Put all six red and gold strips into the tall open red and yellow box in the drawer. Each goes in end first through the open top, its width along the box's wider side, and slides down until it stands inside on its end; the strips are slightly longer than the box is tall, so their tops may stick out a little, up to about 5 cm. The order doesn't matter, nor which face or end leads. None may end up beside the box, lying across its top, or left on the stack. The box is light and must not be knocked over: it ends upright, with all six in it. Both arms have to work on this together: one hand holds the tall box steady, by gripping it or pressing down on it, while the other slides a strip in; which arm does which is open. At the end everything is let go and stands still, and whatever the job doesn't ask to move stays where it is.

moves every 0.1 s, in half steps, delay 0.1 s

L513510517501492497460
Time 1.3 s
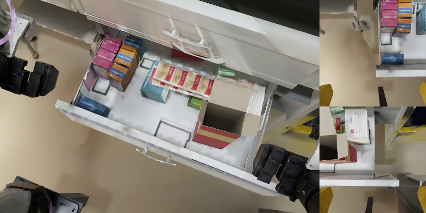C573 R559625263516587547594501466095 L432628312516590541593500464094

L525518533502482493460
L551536558503466486471
L571548578507452478491
L589552585510442471495
L593548585515434465500
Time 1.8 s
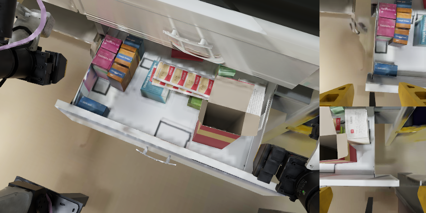C573 R559625263516587547594501466095 L443636320515589543598494479047

L599540577517432460500
L602536569520430456500
L606536557519432453500
L609536547517432449500
L609536535515432443500
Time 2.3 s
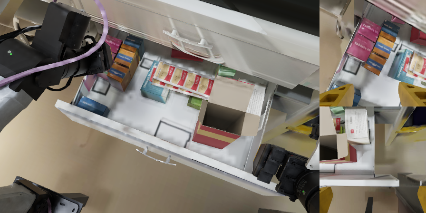C573 R559625263516587547594501466095 L465648328517582554595472512047

L608534526517434441500
L605534515513436438500
L605532506512438434500
L603532496511440432500
L602534488509442431500
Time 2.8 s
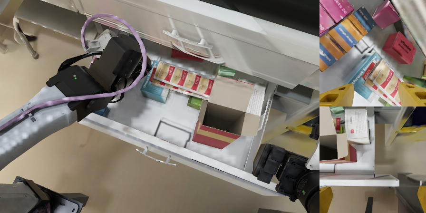C573 R559625263516587547594501466095 L487658327524573564572442539047

L599538479505446428500
L595540474503448427500
L578540475501454434500
L569536479502460442500
L550530490503470456500
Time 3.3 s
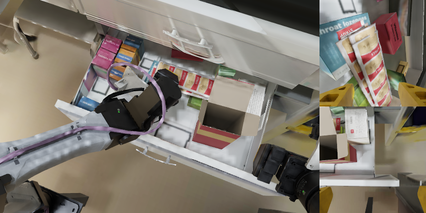C573 R559625263516587547594501466095 L504668319532564570538424552047

L535528498503476469500
L517516506503484480500
L507506506504488488500
L500500504504492494500
L499502503504494499500
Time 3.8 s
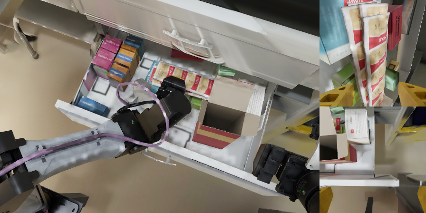C573 R559625263516587547594501466095 L510672318534557574519418555047

L498506501
L497508499
L497508499
L497510499
L497508499
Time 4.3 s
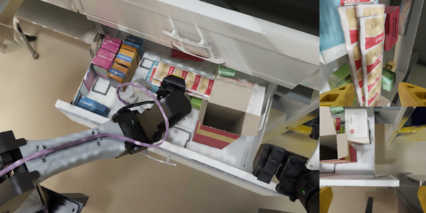C573 R559625263516587547594501466095 L510672319534557575517418554047

L496508500
L497508499
L497508499
L497508499
L508530505
L519554510499500503500
L521566518
L520556525
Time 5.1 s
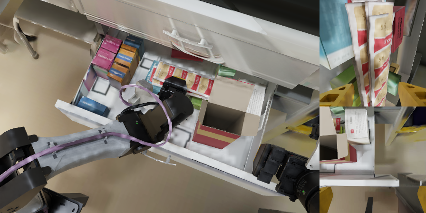C573 R559625263516587547594501466095 L512678320532558575519418555047

L516530526
L515512524
L512506526
L510506526
L510506526
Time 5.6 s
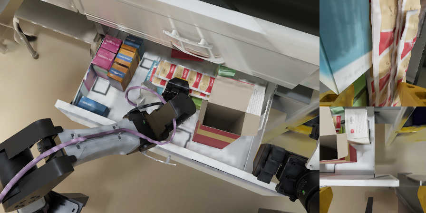C573 R559625263516587547594501466095 L514684323533556576517417554047

L509506524
L506506517497504503500
L503506509498504505500
L502506506498504505500
L502506506498504505500
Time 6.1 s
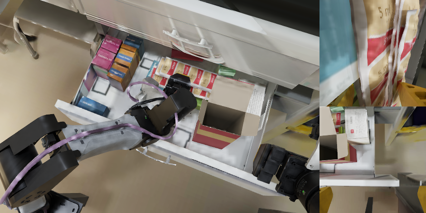C573 R559625263516587547594501466095 L515684325533556576516417554047

L502506506497504503500
L502506506497504503500
L500506504497502503500
L499506503
L499506503
L499506503
L499506503
L499506503
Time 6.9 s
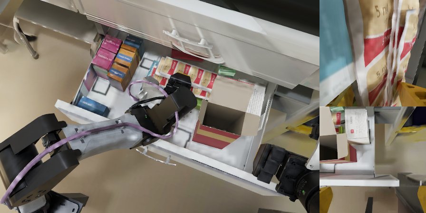C573 R559625263516587547594501466095 L515684326534556576517417554047

L498506501
L498506501
L497506499
L497506499
R500500500500500500494 L496506495499502503494
R500500500500500500494 L494506489497502503494
R500500500500500500489 L492506484497502503489
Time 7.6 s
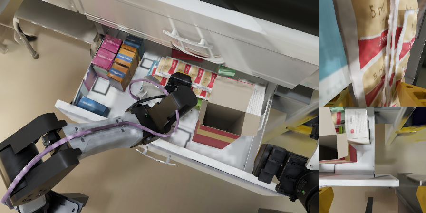C573 R559625263516587547594501466089 L516683326534556576517417554043

R500500500500500500489 L490506478498502505489
R500500500500500500489 L488502474496502506489
R500500500500500500489 L483498472494500507489
R500500500500500500489 L481486473494500507489
R500500500500500500489 L481474473494500507489
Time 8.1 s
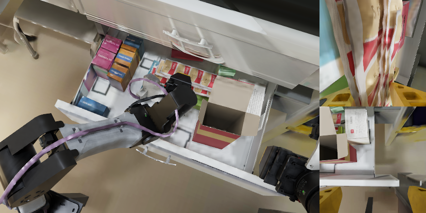C573 R559625263516587547594501466071 L516681327535554577515416552028

R500500500500500500489 L482446475494500507489
R500500500500500500490 L487422475494500507489
R500500500500500500494 L472400481498496507489
L462378490503492501490
L426354502516492503494
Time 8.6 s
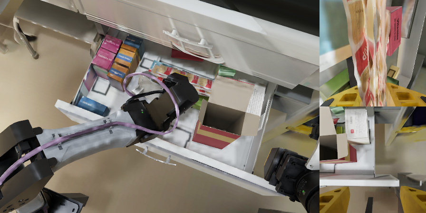C573 R559625263516587547594501466055 L512672324530561574522420556019

L394340513528492507494
L374346512540508522494
L370366505546520538504
L404392488552540553500
L442402481555556563500
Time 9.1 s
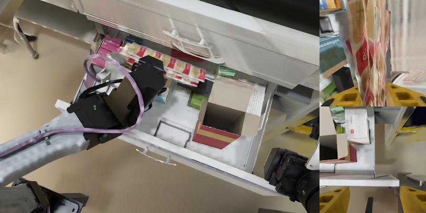C573 R559625263516587547594501466055 L494648325529551581532415542019

L480408473560568565500
L505404473564574564500
R494494500503506501500 L524400468571578559500
R487490500504512505500 L534394466577578553500
R480474497511526507500 L542392463584576548500
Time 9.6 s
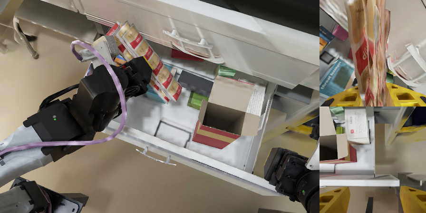C573 R559625263516587547594502465055 L489637320543543579574433495019

R475460490516538509500 L545390460588576542500
R476438475525554510500 L550386456592574536500
R480420463531566510500 L552382451595572531500
R480414452537574514500 L554380444601570525500
R481418447540576517500 L554378438603570520500
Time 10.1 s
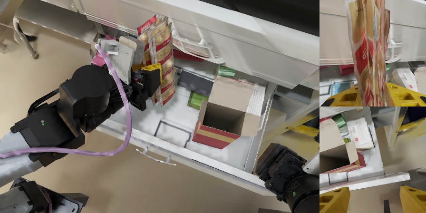C573 R553616261524581553580514442055 L498627313569529566572478434019

R477428444541574525500 L555372429607570512500
R476434445543570531500 L555370422608570505500
R470442447544564539500 L554370414610570498500
R464446447546560545500 L556370409610570492500
R453454453545552554500 L558378402609574483500
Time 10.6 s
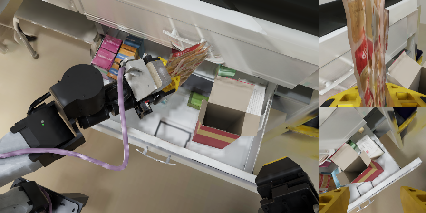C573 R547605253532572561552541425055 L507618305588515544540523411019

R447458460543546559500 L557384394607576478500
R440466469537540567500 L553400383599582472500
R433472475534534570500 L549412373590588467500
R429480486526528576500 L538436377569586468500
R427486493520522578500 L527458383553582470500
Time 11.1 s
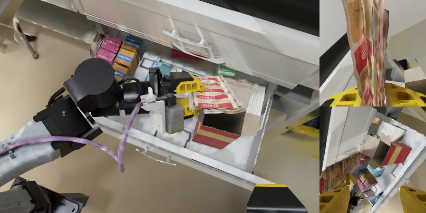C573 R532597247516565574512573433055 L521613289600501497497565424019

R434486501515520569500 L512476400535570474500
R437490508510516562500 L505486415521560477500
R450492514508514546500 L497482433516546479500
R467494521507516531500 L493482445511534483500
R485494518506514517500 L490474457509522484500
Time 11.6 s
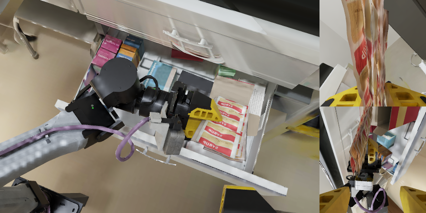C573 R518597248495565576483574435055 L525618279593498464476571434019

R501492515507514508500 L490472467508516486500
R510490511507512502500 L493474475507510489500
R510492509506510500500 L492478479505506490500
R509492507506508498500 L493478481505504490500
R507492508506506498500 L494476483505504490500
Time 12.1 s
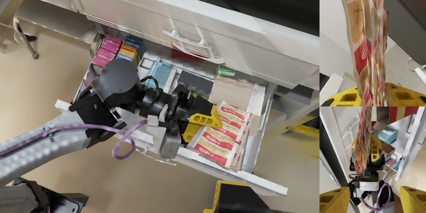C573 R517597249495564576478574436055 L525617277592497460475573436019

R507492508506504498500 L494478483503504490500
R507492506506504498500 L494478483504504492500
R507494506504504499500 L494480483504504492500
R505494507 L494480483504504492500
R507494506 L494480483504504492500
R506494504 L494480483504504492500
R504494505 L494480483504504492500
R504494505 L494480483504504492500
R507494506 L494480485504504492500
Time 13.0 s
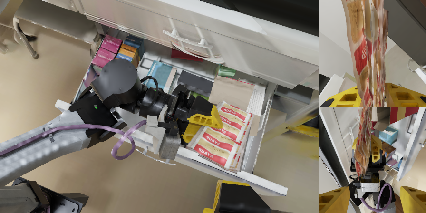C573 R518597249495564577477574437055 L525617276591496459475573436019

R507494506505504496500 L493484488502502493500
R507494506 L495486491
R507494506 L493488494
R507494506 L494488496
R507494506 L494488496
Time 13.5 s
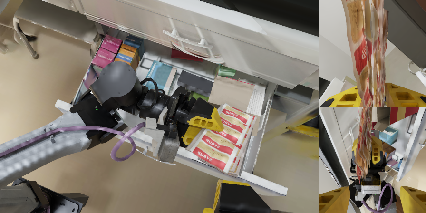C573 R518597249496564577477574437055 L525616275591495458475574437019

R507494506 L494490496
R506492504 L494490496
R506492504 L494490496
R506492504 L494490496
R506492504 L494490496
R506492504 L494490496
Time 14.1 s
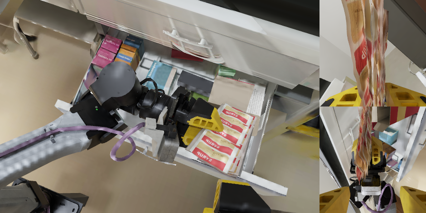C573 R518597249496564577477574437055 L525616275590494458475574437019

R506492504 L496490495
R504494505 L497490497
R503494503 L497492497
R503494503 L497494499
R503494503 L497494499
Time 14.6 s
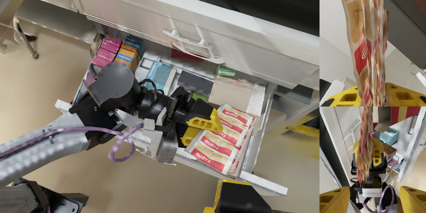C573 R518597249497564577477575437055 L524615274590494458476574437019

R505494502 L497494499
R508502523503502501495 L500496500
R513510540503502501495 L500496500
R511522558502498499494 L500496500
R497526567503492501494 L500496500
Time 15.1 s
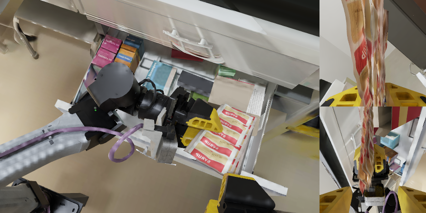C573 R521600253501565576473573437049 L524615274590494458476574437018

R489522562504488500494
R487516556507490502494 L500496500
R490506542509492501494 L500496500
R494498530509494501494
R496492518508496499494 L500496500
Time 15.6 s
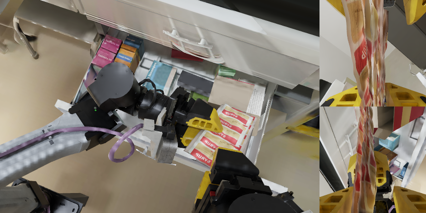C573 R520606262498566575474572435040 L524615274590494458476574437018

R498492511508496499494
R498494507506496498494
R498494505504496499494
R498494505504496499494
R500492504504496499494
